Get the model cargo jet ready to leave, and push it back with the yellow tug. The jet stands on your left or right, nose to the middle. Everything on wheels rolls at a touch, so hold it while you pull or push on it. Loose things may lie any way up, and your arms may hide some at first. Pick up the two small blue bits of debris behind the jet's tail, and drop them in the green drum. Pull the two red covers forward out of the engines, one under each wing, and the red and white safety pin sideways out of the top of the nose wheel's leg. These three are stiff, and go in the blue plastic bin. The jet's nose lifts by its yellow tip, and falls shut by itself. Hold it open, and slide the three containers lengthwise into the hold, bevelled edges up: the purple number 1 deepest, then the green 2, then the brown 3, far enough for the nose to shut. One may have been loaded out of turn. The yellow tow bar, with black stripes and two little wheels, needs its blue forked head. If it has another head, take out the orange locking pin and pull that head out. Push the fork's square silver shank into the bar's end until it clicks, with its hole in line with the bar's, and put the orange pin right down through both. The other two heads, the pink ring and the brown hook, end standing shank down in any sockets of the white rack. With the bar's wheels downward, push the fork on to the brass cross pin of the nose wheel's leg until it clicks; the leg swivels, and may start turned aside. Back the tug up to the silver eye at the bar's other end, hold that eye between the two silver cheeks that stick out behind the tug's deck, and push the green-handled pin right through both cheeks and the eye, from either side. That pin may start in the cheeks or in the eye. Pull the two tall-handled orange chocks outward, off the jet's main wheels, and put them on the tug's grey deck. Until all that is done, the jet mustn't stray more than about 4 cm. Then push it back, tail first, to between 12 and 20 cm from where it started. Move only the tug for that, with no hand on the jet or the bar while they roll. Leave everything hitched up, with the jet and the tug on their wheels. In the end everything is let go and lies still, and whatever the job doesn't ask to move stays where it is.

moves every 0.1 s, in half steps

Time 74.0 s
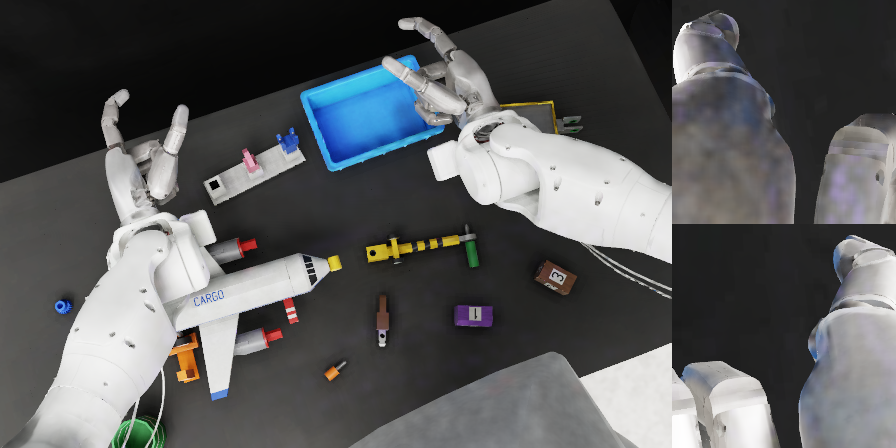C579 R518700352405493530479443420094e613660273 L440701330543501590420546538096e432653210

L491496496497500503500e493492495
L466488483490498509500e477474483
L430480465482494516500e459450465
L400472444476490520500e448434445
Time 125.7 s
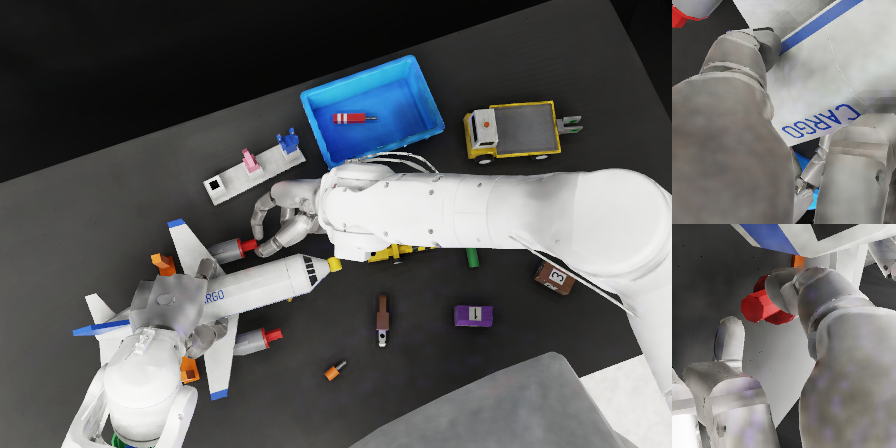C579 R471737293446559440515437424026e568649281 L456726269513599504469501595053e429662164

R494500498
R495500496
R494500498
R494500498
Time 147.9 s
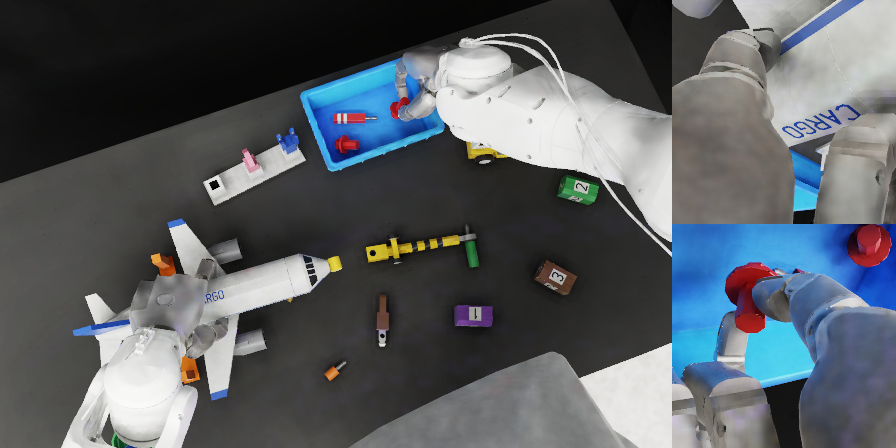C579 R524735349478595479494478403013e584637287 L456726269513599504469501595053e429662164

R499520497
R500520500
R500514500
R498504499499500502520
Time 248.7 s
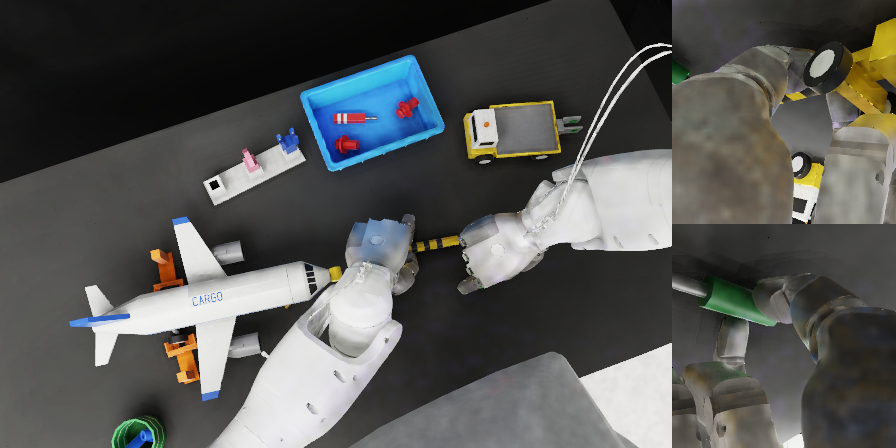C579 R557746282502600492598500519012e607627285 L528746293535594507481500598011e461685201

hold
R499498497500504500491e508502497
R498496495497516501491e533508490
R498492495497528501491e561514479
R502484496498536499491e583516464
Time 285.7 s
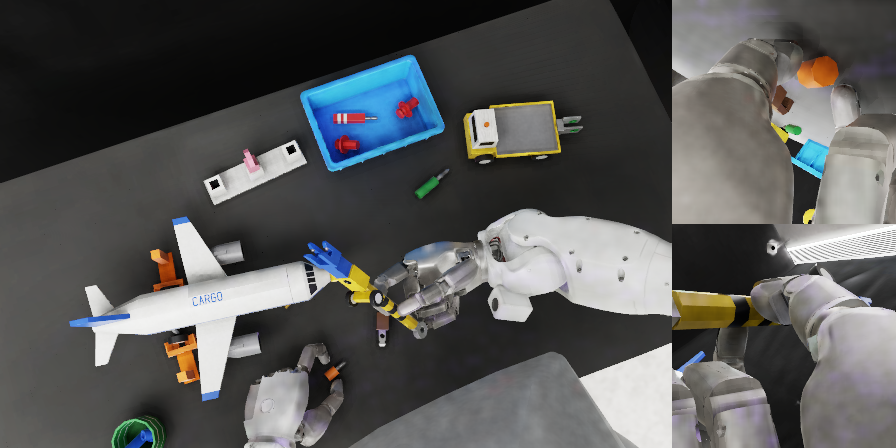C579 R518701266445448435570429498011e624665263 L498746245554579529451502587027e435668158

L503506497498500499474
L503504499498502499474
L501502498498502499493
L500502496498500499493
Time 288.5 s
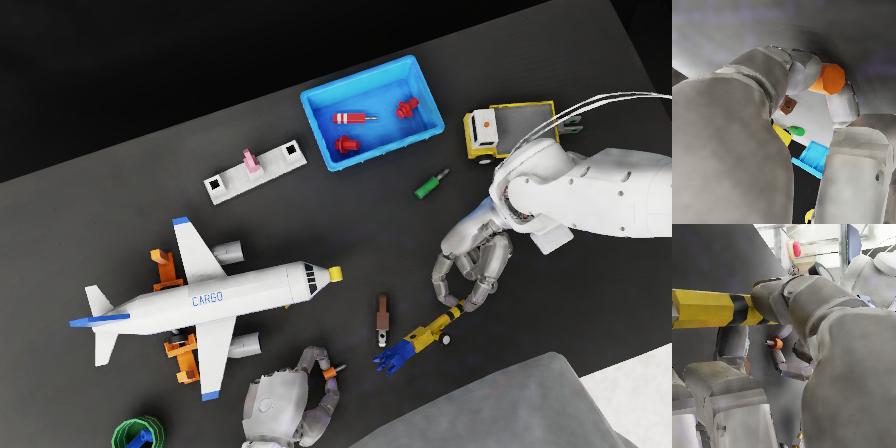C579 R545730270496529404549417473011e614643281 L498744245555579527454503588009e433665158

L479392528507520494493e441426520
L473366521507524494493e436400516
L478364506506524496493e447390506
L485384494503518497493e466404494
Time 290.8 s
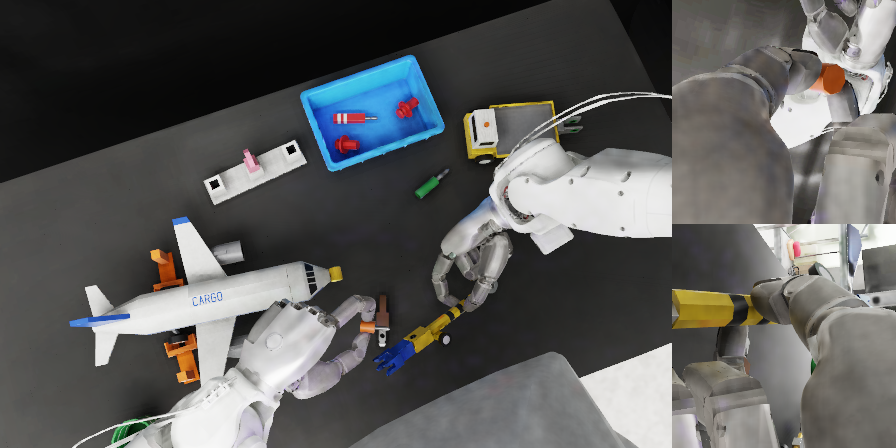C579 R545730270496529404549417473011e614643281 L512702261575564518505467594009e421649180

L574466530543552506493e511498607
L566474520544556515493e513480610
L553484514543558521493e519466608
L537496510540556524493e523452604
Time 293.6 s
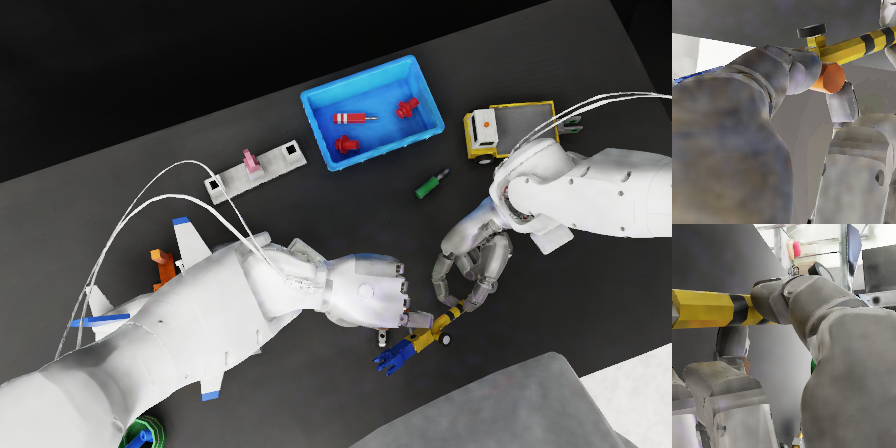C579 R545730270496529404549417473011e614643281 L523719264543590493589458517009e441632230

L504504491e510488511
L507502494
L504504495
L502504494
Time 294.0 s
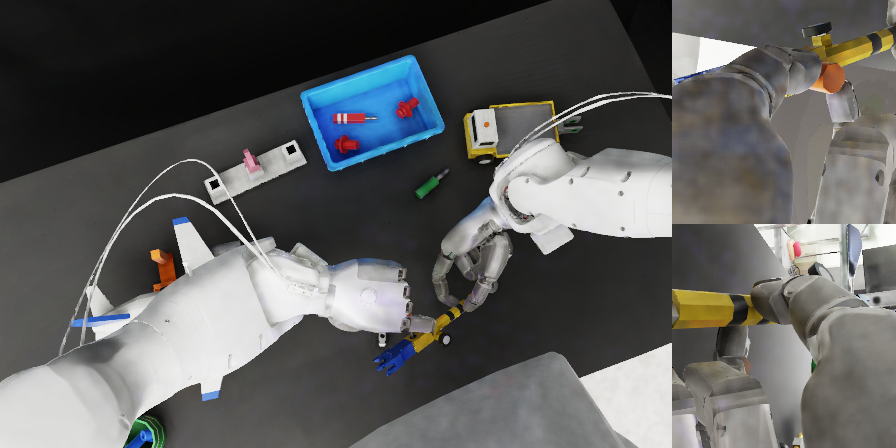C579 R545730270496529405549417473011e614643281 L524719263543590494589458517009e442631231

L503504493
L502504494
L502504494
L502502494
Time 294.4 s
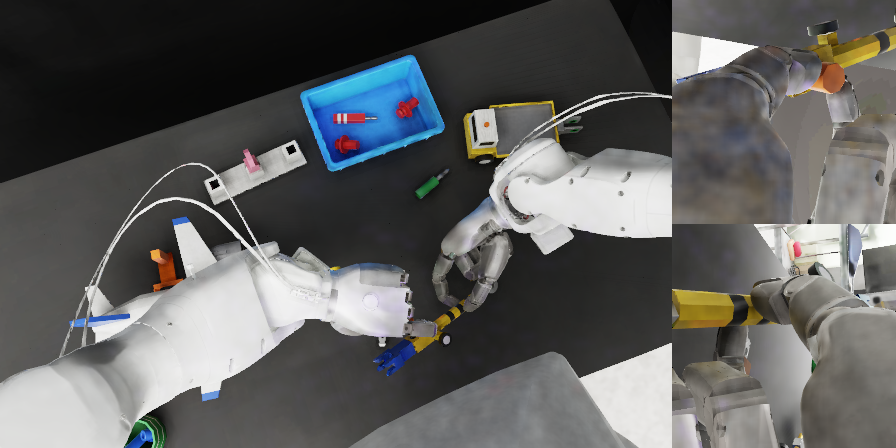C579 R545730270496529405549417473011e614643281 L524720261544590493589458517009e443632231

L502502496
L502504496
L502504494e507496505
L502504494e507496505
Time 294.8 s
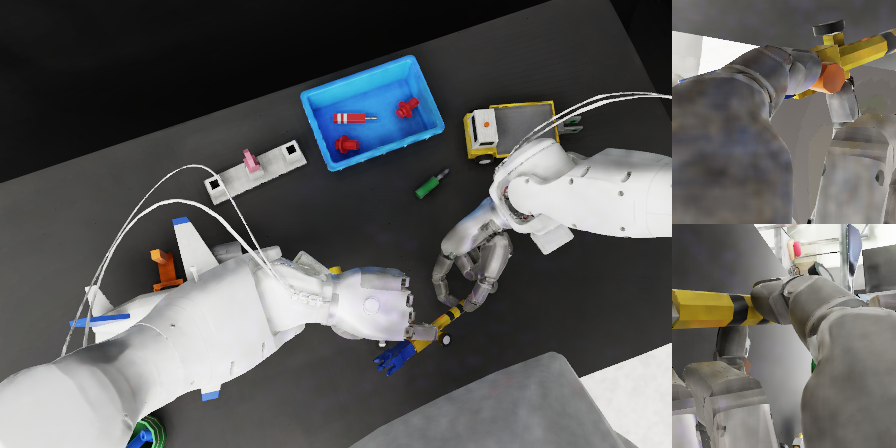C579 R545730270496529405549417472011e614643281 L525721260543590493589458517009e443631232

L502504494
L502504494
hold
hold
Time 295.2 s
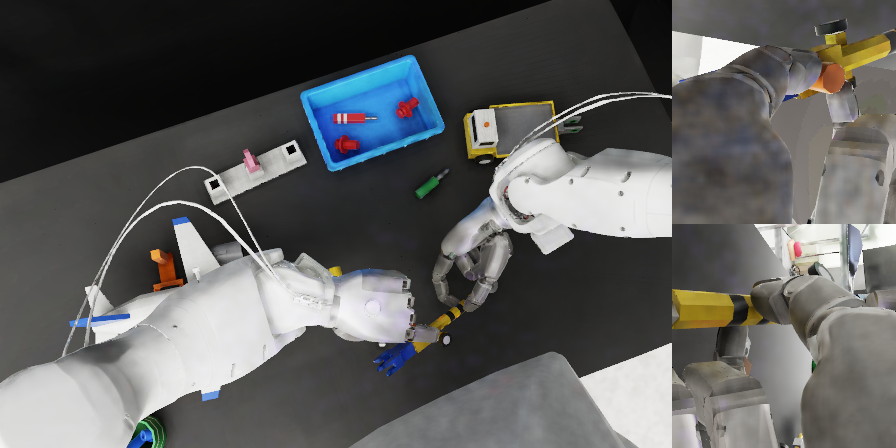C579 R545730270496530405549417472011e614643281 L525721260544590494589458517009e443631232

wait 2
L500500500498500499521
L500500500498500499521
L500500500500500500513
hold
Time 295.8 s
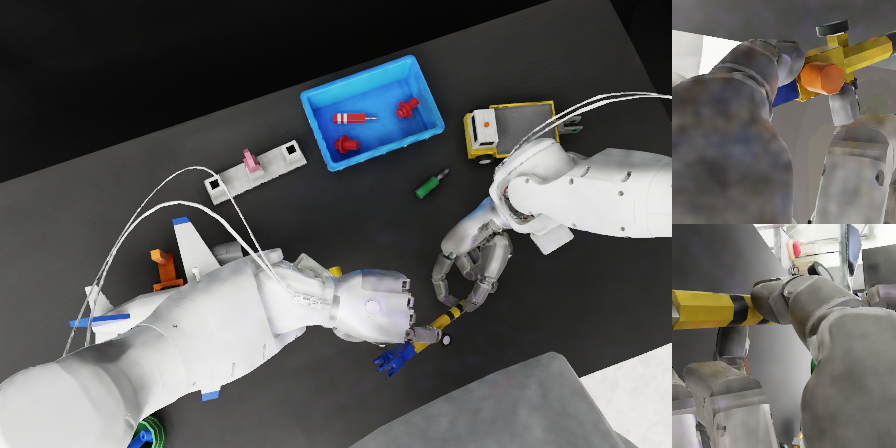C579 R545730270496529404549417473011e614643281 L525721260544590493589458518024e443631232

hold
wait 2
L496492509
L490486518
L491490516
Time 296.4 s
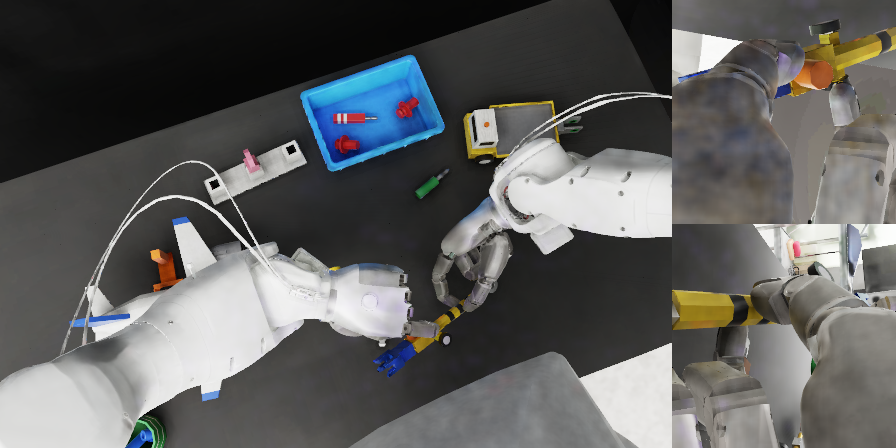C579 R545730270496529404549417473011e614643281 L524720262544590493589458518024e443631232

L494490515
L493488517
L495492511
hold
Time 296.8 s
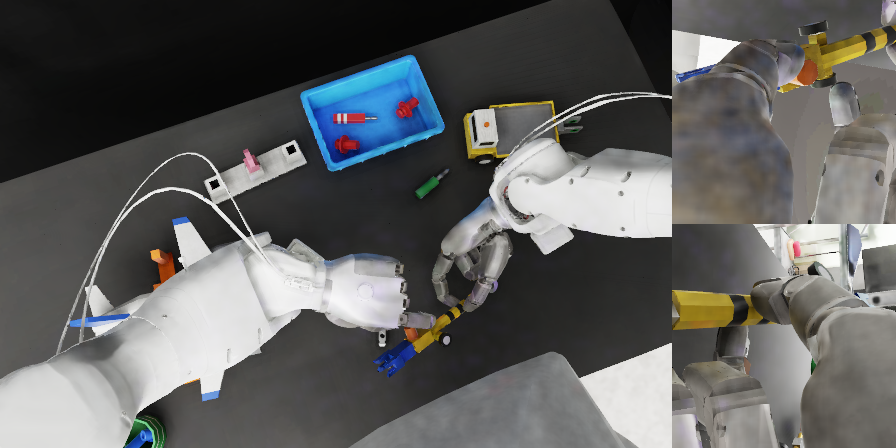C579 R545730270496529404549417473011e614643281 L523718264544590493589458518025e443629232

hold
hold
L496488500
L489478500
L487478501
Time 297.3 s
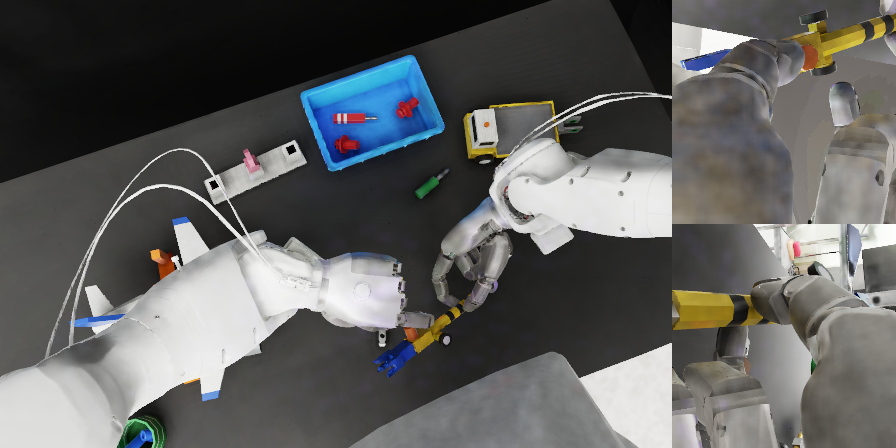C579 R545730270496529404549417473011e614643281 L521715264544590493589458517025e442628231

L487478501
L487476501
L491484501
L497496501500500500540
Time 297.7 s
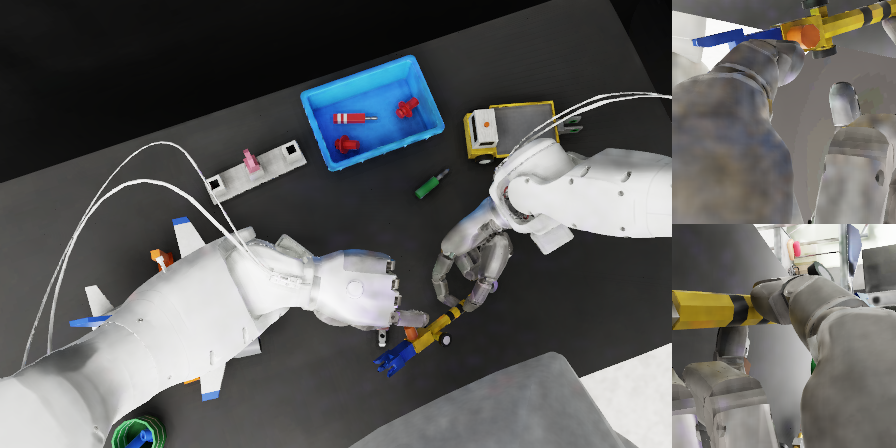C579 R545730270496529404549417473011e614643281 L519711264544590493589458517035e440625230

L500500500500500500540e507492505
L500500500500500500525e507492505
L502500501500500500510
hold
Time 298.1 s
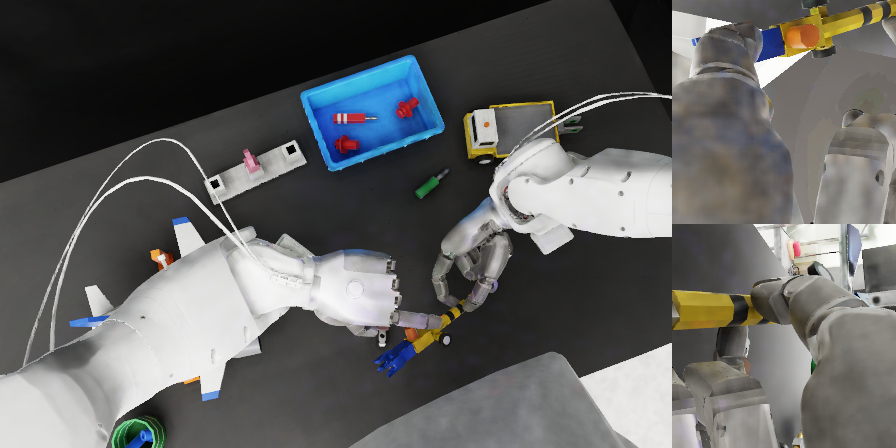C579 R545730270496529404549417473011e614643281 L520711264544590493589458517070e440624230

hold
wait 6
L499498502498494499500e495502496
L499494513493476497500e480510481
L491492527485454496500e460520461
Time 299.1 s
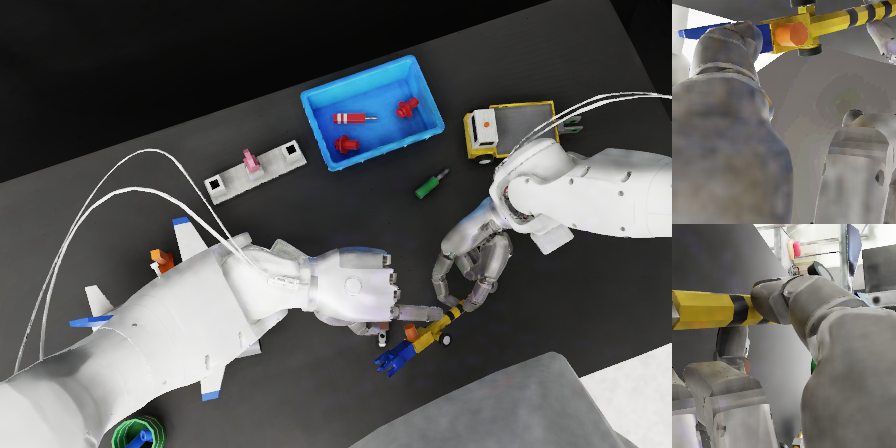C579 R545730270496529405549417473011e614643281 L519710266546589495585458531070e437625227

L473492536480438496500e447526440
L454494541477426499500e439528424
L427502538473420502500e441528409
L403508528472420505500e445526400
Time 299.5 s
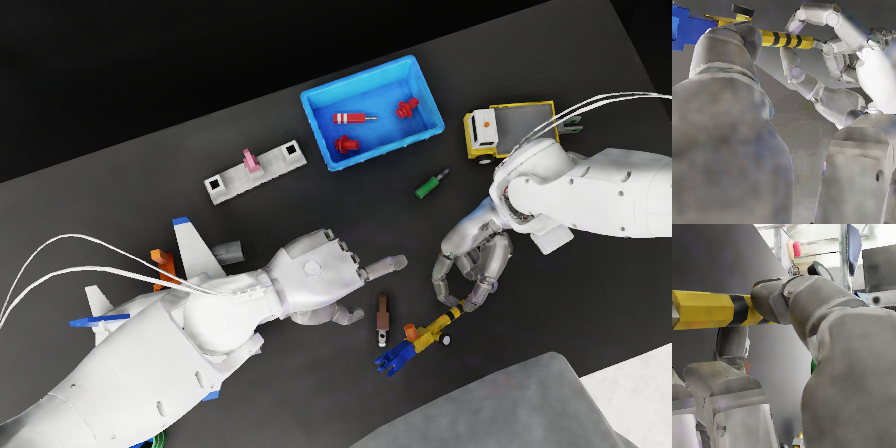C579 R545730270496529405549417473011e614643281 L508710275546589505552468579070e425631210

L388514513471424512500e455518398
L384516496474432515500e466512403
L394514483478444515500e476506414
L414512478482460512500e485502433
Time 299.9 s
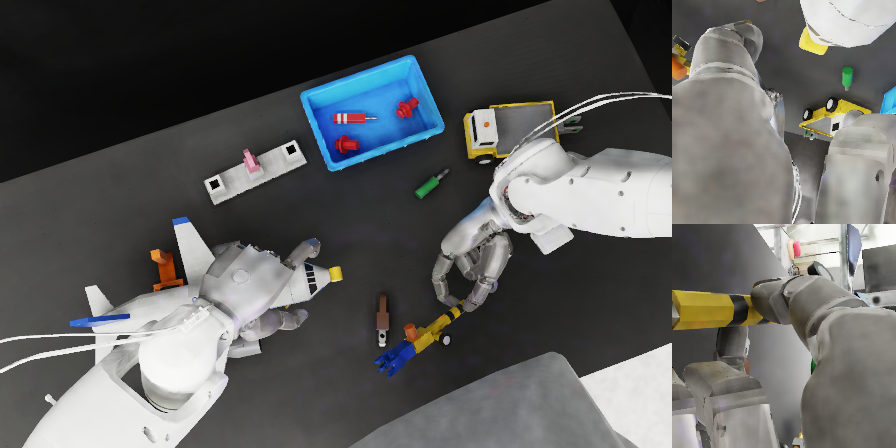C579 R545730270496529405549417473011e614643281 L485712274533594507511488599070e418633191

L448506484490478509500e493500460
L481502494497492503500e497500486
hold
hold
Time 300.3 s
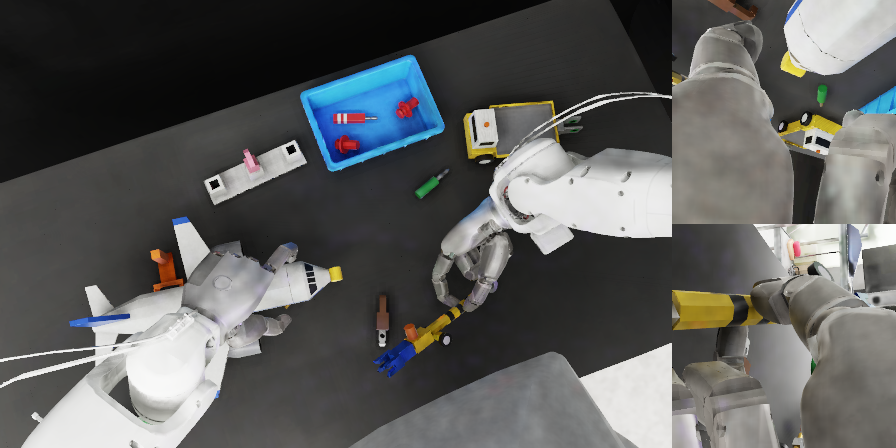C579 R545730270496529405549417473011e614643281 L480713272530595506505492600070e417634186

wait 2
L450512500494482508500e498504480
L350536490484450528500e495508441
L330538475479446533500e497506436
L418520478489474515500e499502467
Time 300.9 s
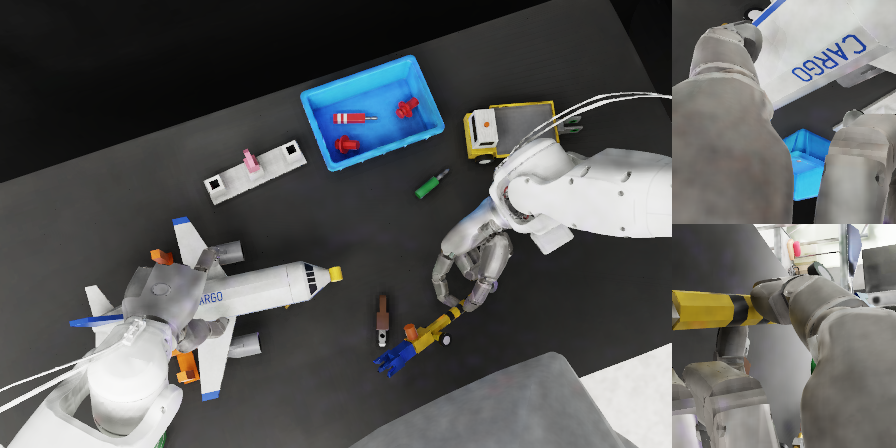C579 R545730270496529405549417473011e614643281 L456718270513599503478500597070e417635178

L486504492
hold
hold
hold
R496498509503502503492e505500498
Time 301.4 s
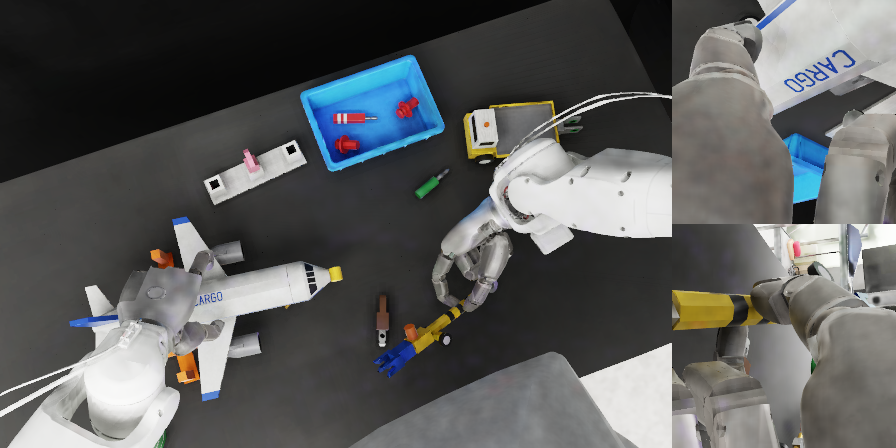C579 R545730270496530405549417472011e615643280 L455719269513599503476500597070e417635177

R484492537516508509492e517500492
R472482571533514514492e532496487
R467466601545520517492e543494481
R471448629553528518492e550492476
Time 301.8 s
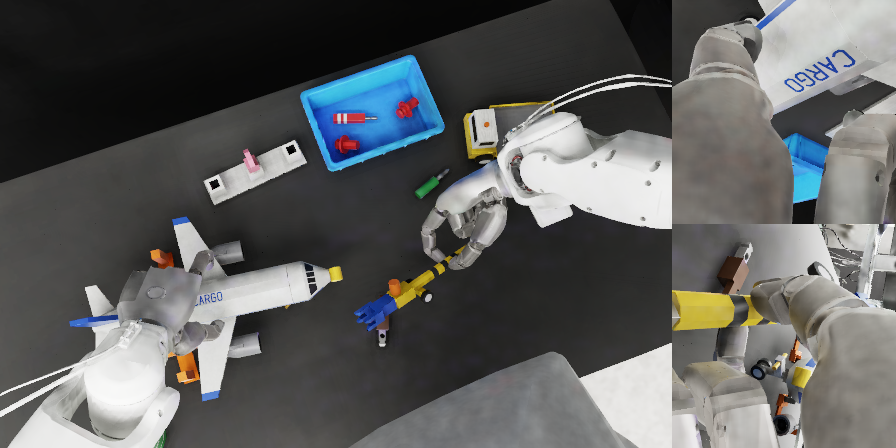C579 R538724289480554418552436444011e622642277 L455719269513599503476500597070e417635177

R482430647557532520492e551490472
R499416650556532517492e548488470
R511412636551532513492e542488473
R518422606539526510492e534490477
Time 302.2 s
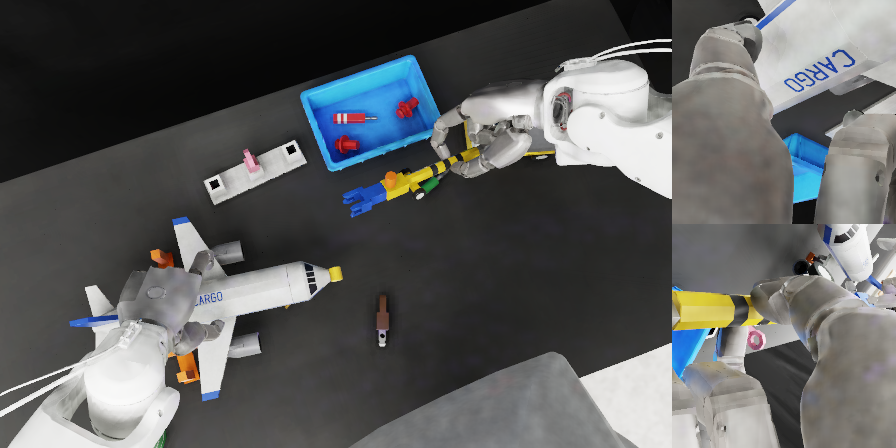C579 R538706319456577453541471414011e631639272 L455718269513599503476500597070e417635177

R514450563524516506492e519494486
R506482522508506501492e507498494
hold
hold
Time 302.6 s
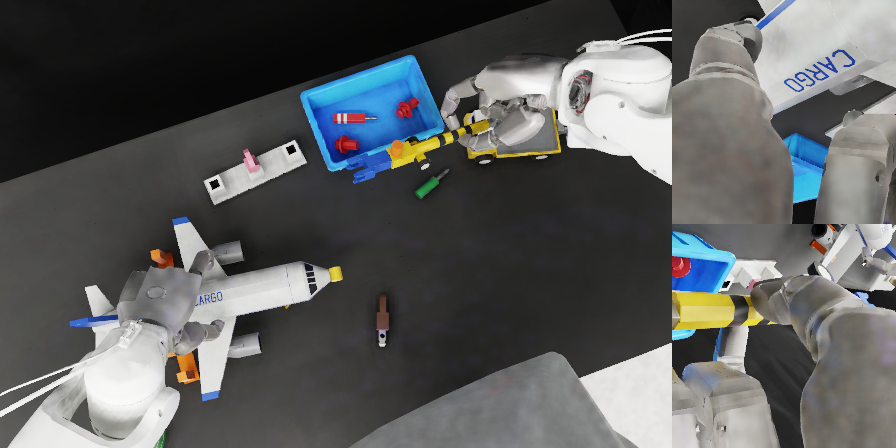C579 R539701324453579461538477410011e633639270 L455718269513599503476500597070e417635177

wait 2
R499516493503500497492e500506500
R492556477508500491492e497520497
R485596454513498486492e492540494
R477618427517496486492e492554488
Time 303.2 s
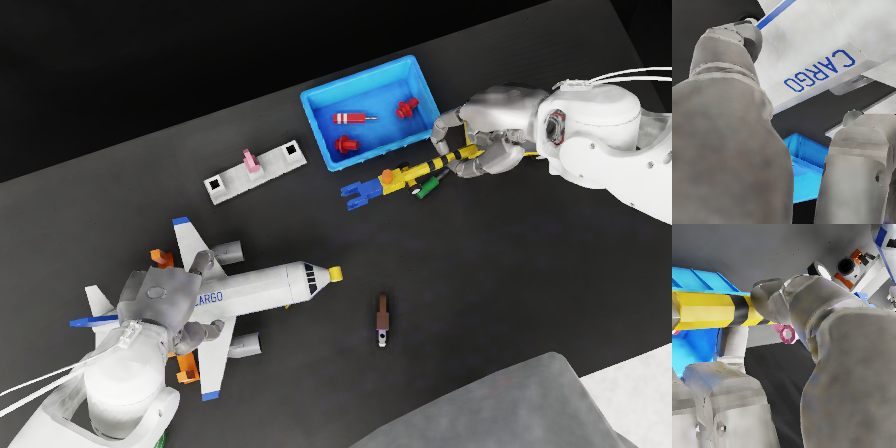C579 R537716317460586467537482409011e632645269 L455718269513599503476500597070e417635177

R470620409522496490492e493562480
R464604395521498496492e495566472
R462578392520500504492e498564464
R463552399516502509492e499556462
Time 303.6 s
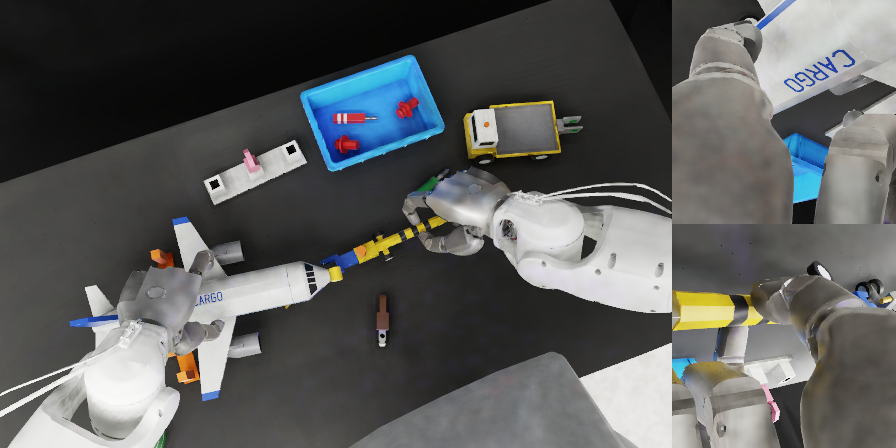C579 R529736296461591482537498407011e631658263 L455718269513599503476500597070e417635177

R470528417511502509492e501542468
R483512449506502507492e501524478
R495504481e501508492
hold
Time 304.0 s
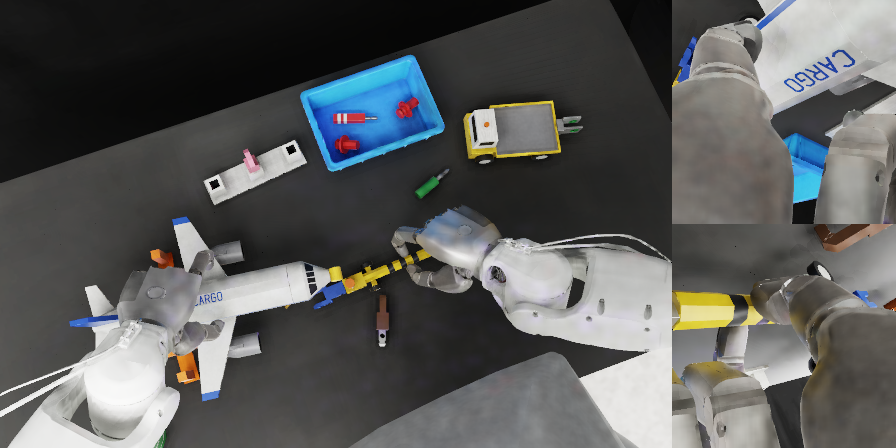C579 R526739287458590486536503407011e631663259 L455718269513599503476500597070e417635177

hold
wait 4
L500506500500500500496
L500512500
L503512499
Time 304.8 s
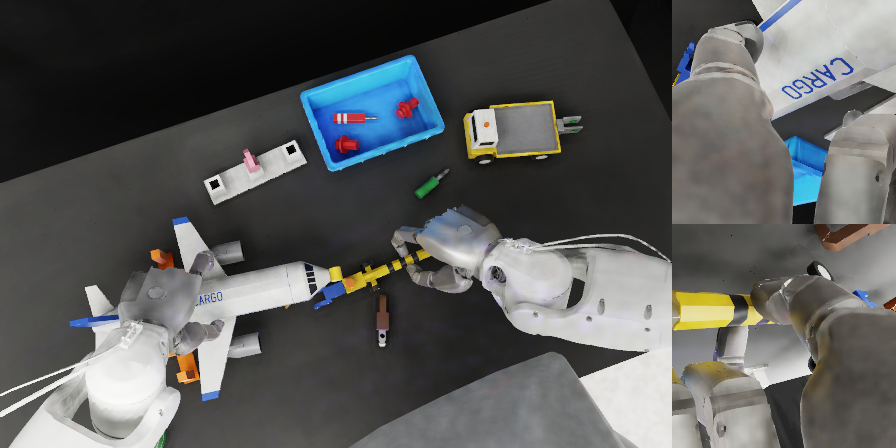C579 R526739287458590486536503407011e631663259 L455720269512599503476500597069e417635178

L503510499
L500510500
L500510500
L503508499
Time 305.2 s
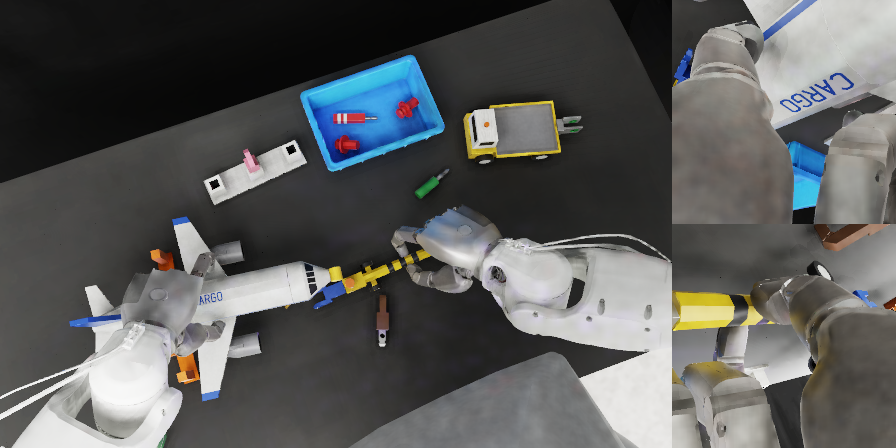C579 R526739287458590486536503407011e631663259 L455722269512599503476500597069e417636178

L502504501
L500506500
L501508498
L503506499
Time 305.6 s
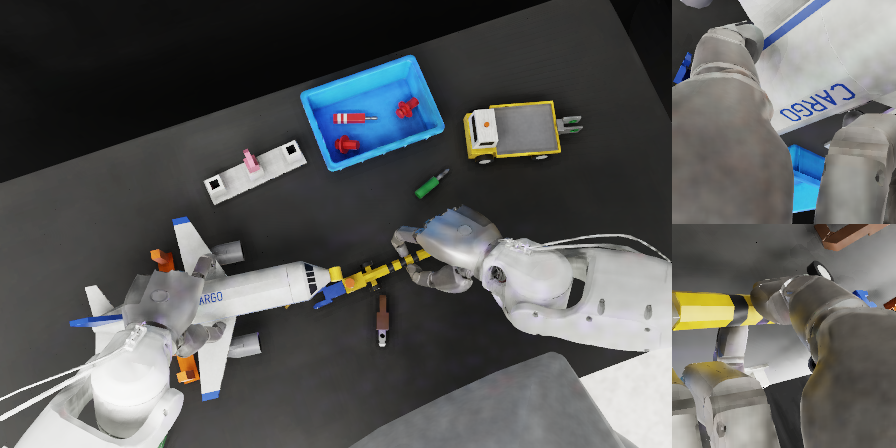C579 R526739287458590486536503407011e631663259 L455723269512599503476500597069e417636179

L502506501
L500508500
L500508500
L502506501
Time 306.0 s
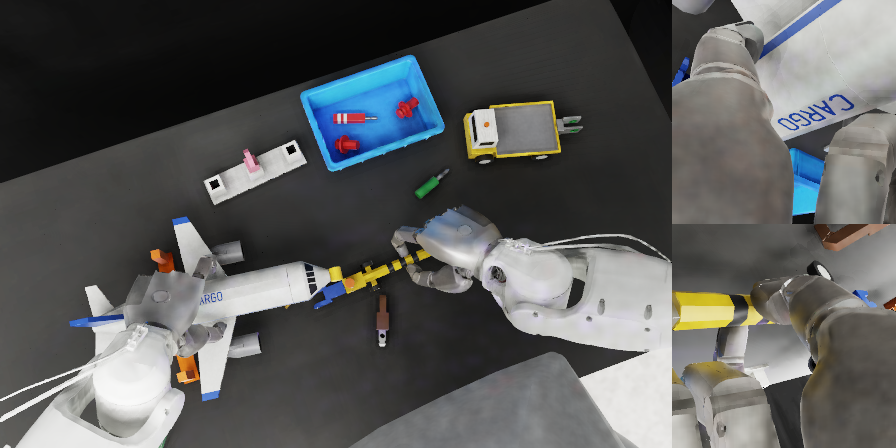C579 R526739287458590486536503407011e631663259 L455725269512599503476500597069e417637179

L503506499
L501506498500502500500
L500504500500502500493
L502502501500500500493
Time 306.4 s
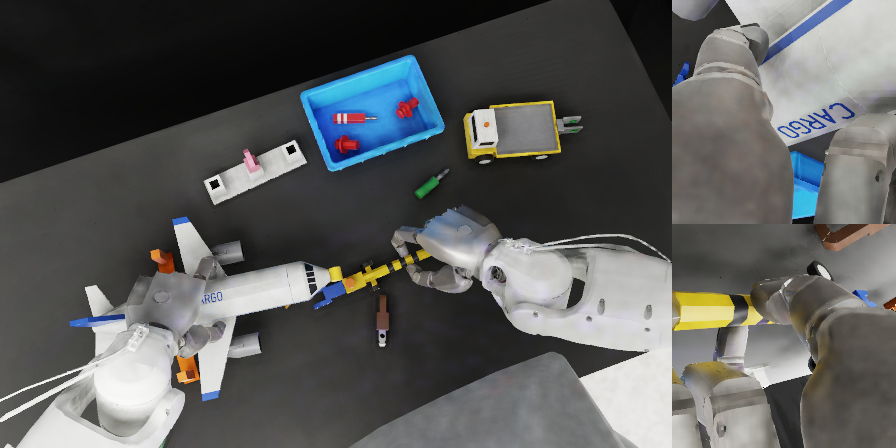C579 R526739287458590486536503407011e631663259 L455726269512599503477500597063e417637179

L502500501500500500487
L502500501500500500487
L502500501500500500487
L502500501500500500487
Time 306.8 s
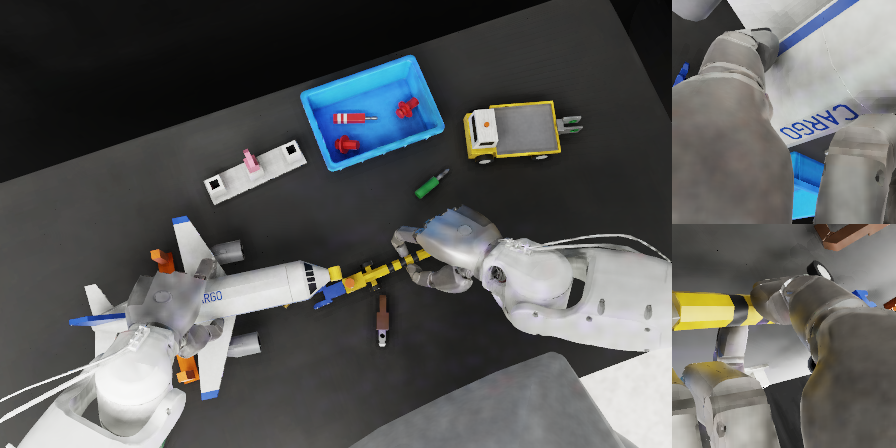C579 R526739287458590486536503407011e631663259 L455726269512599503477500597054e417637179

L502500501500500500493
L500500500500500500493
L500500500500500500493
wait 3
R492502499499498502492
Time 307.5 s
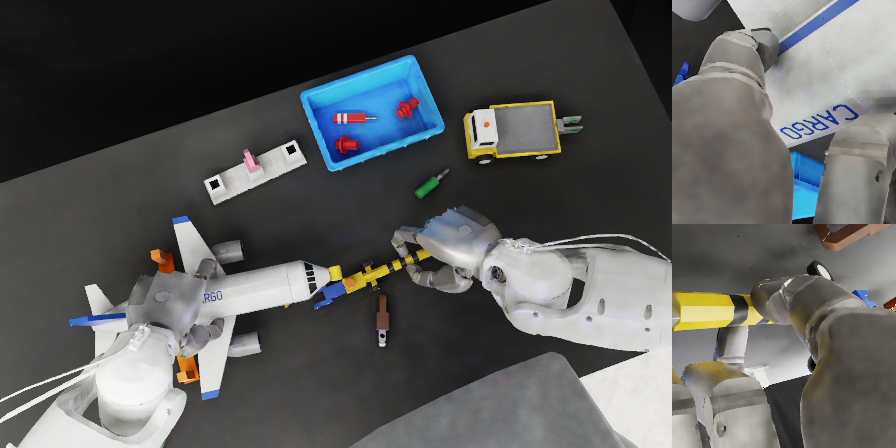C579 R526739287458589486536503407011e631663259 L455726269512599503477500597054e417637180

R486504496497496503492
R486502496496502505492
R487502499498510504492
R495506496498516504492
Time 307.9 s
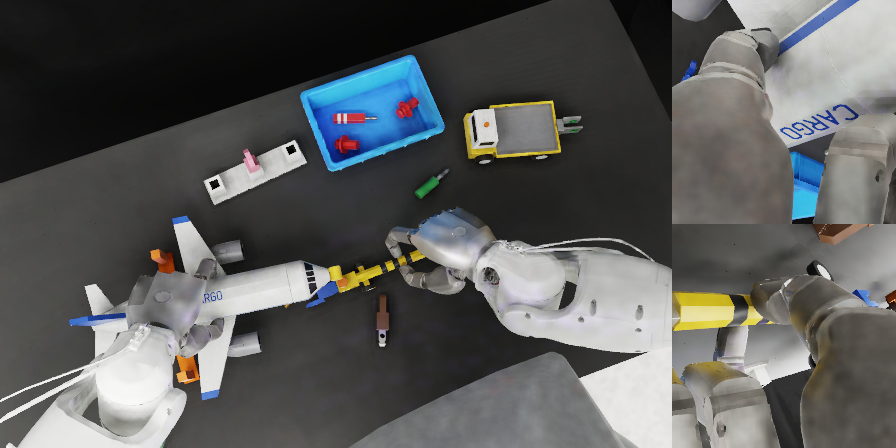C579 R524740286454588487532502405011e630665258 L455726269512599503477500597054e417637180

R501508492498518506492
R503506493498514504492
R499504493499512502492
R496504494498512504492
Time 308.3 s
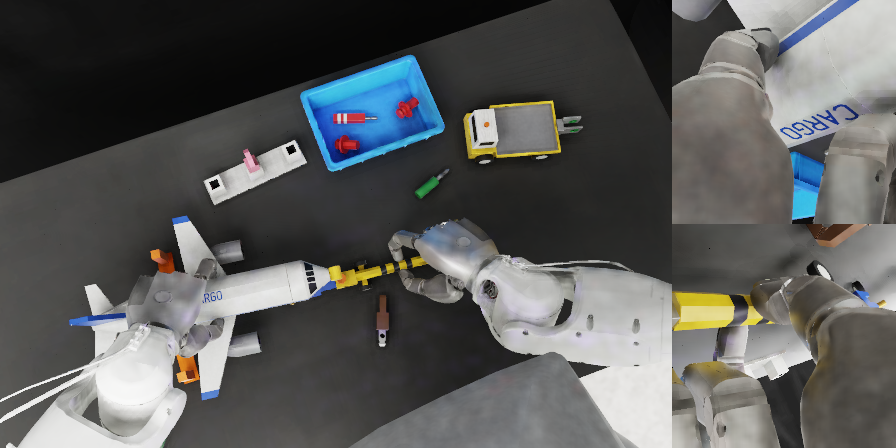C579 R524741285451587491521502402011e629667256 L455726269512599503477500597054e417637180

R494504499499506502492e498516484
R496502505e497514486
R496502500
R499500502
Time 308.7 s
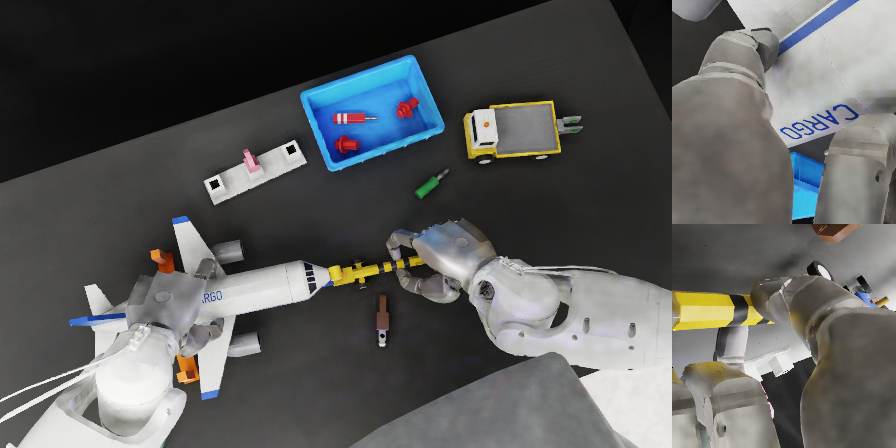C579 R523741286450586492519502402011e629669255 L455726269512599503477500597054e417637180

R504498502
R506496501
R506496501
R506496501e507504488
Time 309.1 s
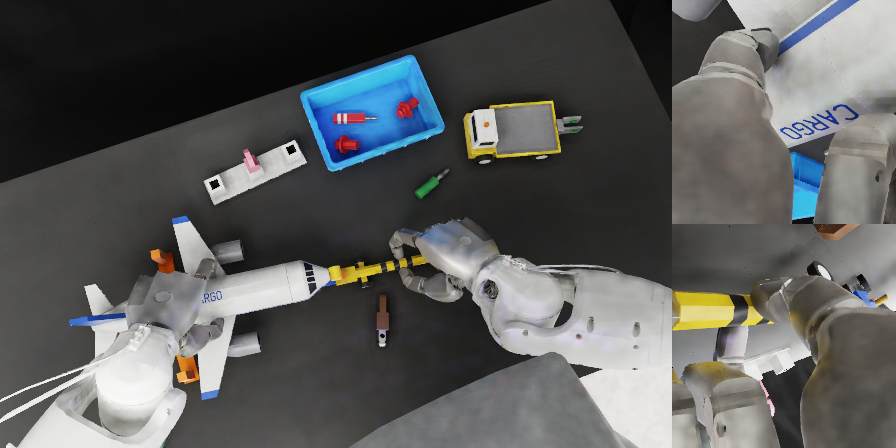C579 R524740286450586492519502402011e630668254 L455726269512599503477500597054e417637180

R506496501e506506485
R505500498
R504498500
R504498500
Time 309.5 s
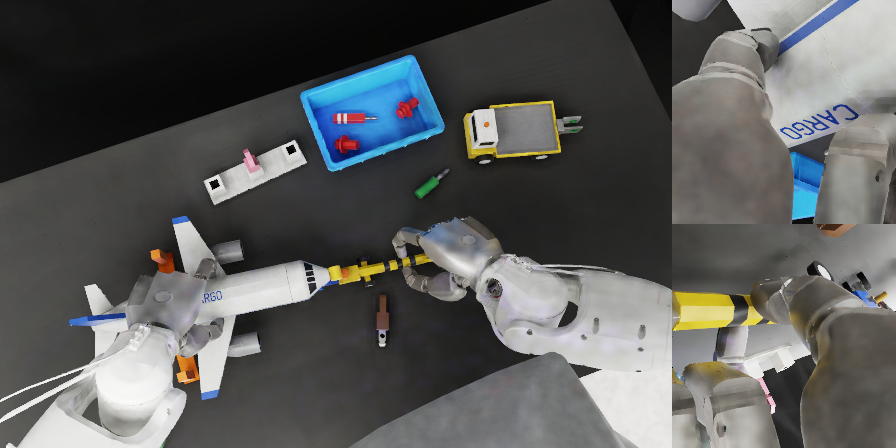C579 R525739286450586492519502402011e631668253 L455726269512599503477500597054e417637180

hold
hold
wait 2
R500500489500506500492
R500498480500512500492
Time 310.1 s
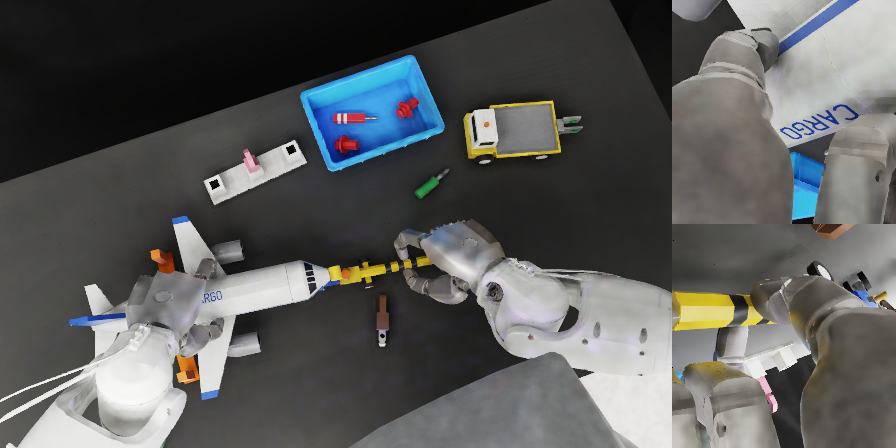C579 R526739285450586494516502401011e632669252 L455726269512599503477500597054e417637180

R501498483500510500492
R500500485500508500492
R500500485501508498492
R500500485501508498492e502524464
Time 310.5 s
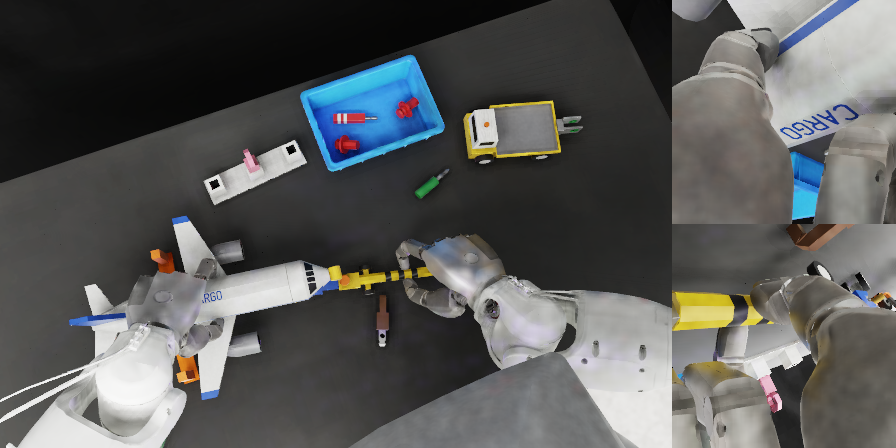C579 R526739282450587497510503401011e632671249 L455726269512599503477500597054e417637180

R498500488500506500492e504532445
R496504483496504498492
R491500490498504499492
R492502492
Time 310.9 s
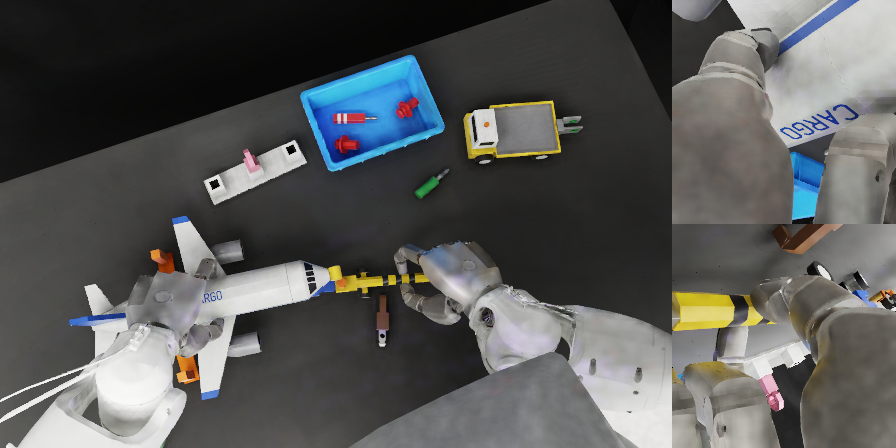C579 R524739280451587498506502400011e631677240 L455726269512599503477500597054e417637180

R495502491500502500492
R494500498e493520466
R493500497e490520467
R491502496
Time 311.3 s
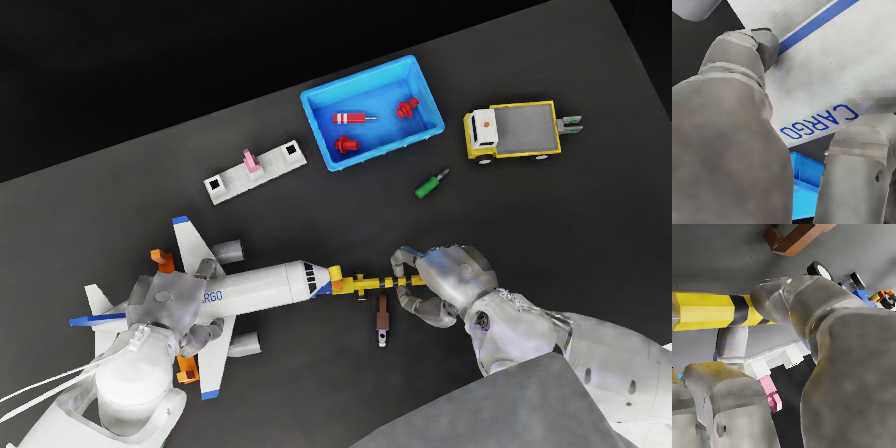C579 R523739279451587499506502400011e629680234 L455726269512599503477500597054e417637180

R492502499500502500492
R494500499
R494500499e490516467
R494498499e487520460
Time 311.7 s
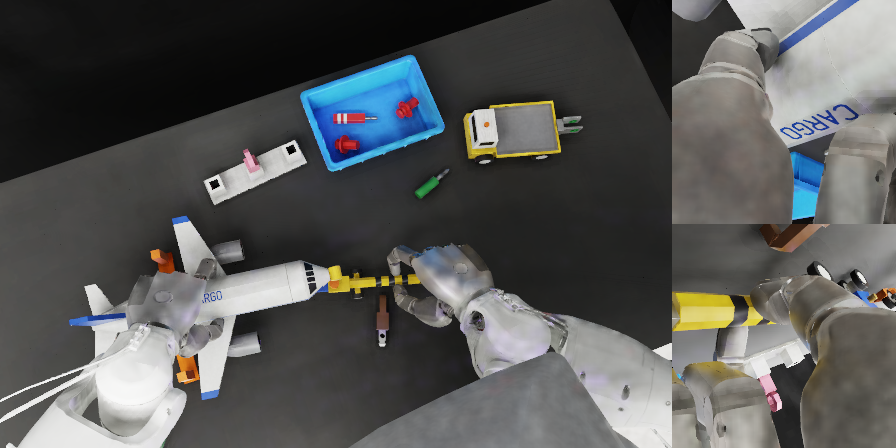C579 R522739279451587500505502400011e628682231 L455726269512599503477500597054e417637180

R493502495
R491500501
R491500501
R493500501e487512475
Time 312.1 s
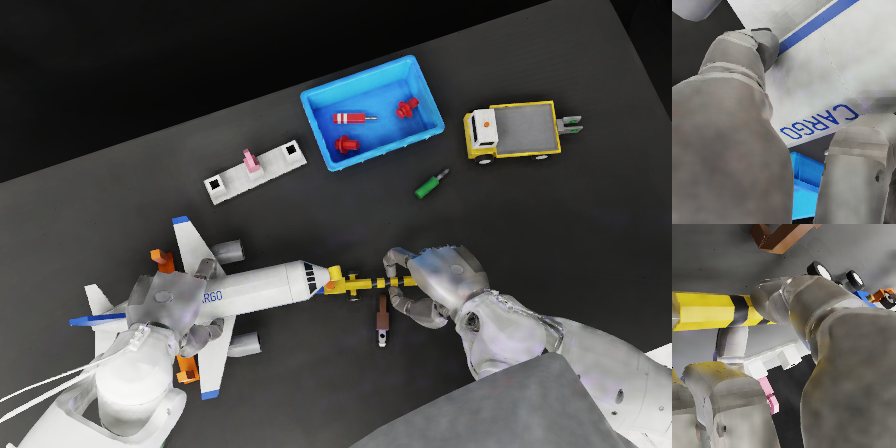C579 R520739279451587499505502400011e626684228 L455726269512599503477500597054e417637180

R495500502e487514470
R494500498
R496498498
hold
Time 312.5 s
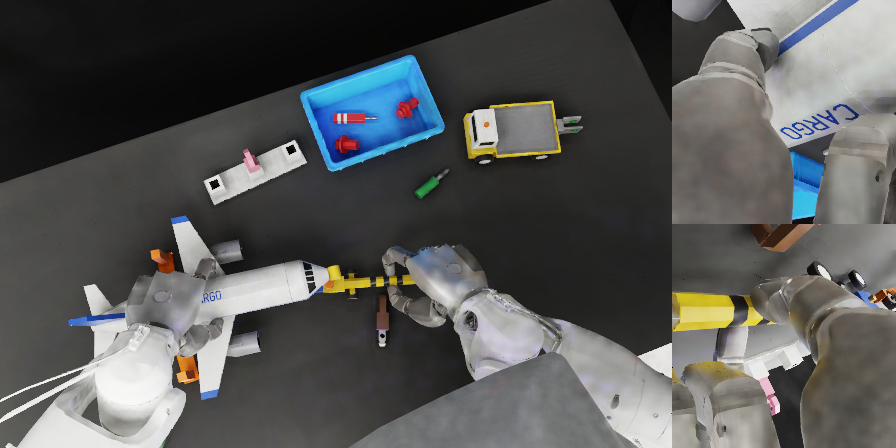C579 R520739279451587499505502400011e624685226 L455726269511599503476500597054e417637179

hold
R496500509499492502492
R494500519499486502492
R496500514499490502492
R496506509499492508492
